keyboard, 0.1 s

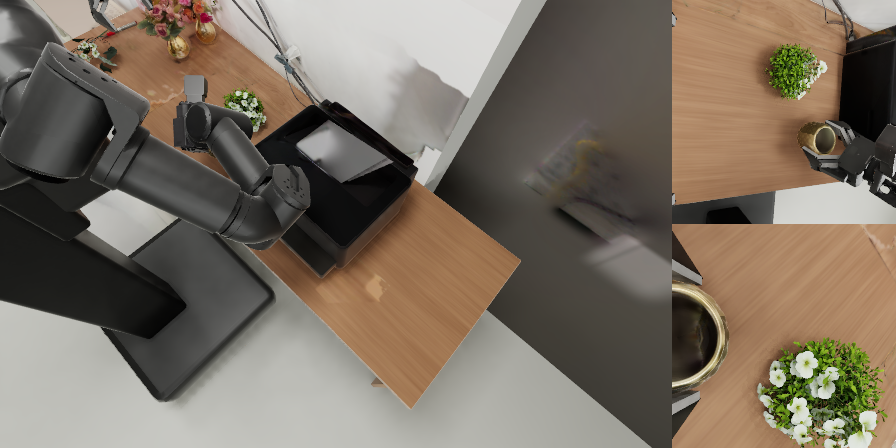R -301 782 618, -1 86 50, 100 -1 3, 76. L -490 605 844, 46 81 -37, -62 0 -78, 107. Camera 863, 4 90 43, 100 -4 0

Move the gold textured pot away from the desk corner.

R> a1 f11 w1 x10
